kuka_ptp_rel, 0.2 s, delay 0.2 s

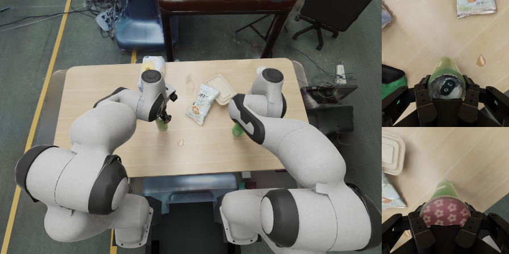R joints 1 -21 -7 -154 -2 133 -7, 385 -283 205, -1 2 -100, -67 -74 -1, 62. L joints -3 -4 -15 -146 -1 140 -19, 419 116 153, -3 2 -100, -68 -73 1, 55. Camera -19 -11 1130, 37 -2 -93, -3 -100 1

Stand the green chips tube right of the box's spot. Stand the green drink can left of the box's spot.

R: PTP_REL {A1 0.14, A2 0.36, A3 -0.11, A4 -2.60, A5 -0.35, A6 3.03, A7 -1.30}
R: GRIP(22.2)
L: PTP_REL {A1 0.58, A2 0.97, A3 0.09, A4 -2.45, A5 0.12, A6 3.46, A7 -1.59}
L: GRIP(14.7)
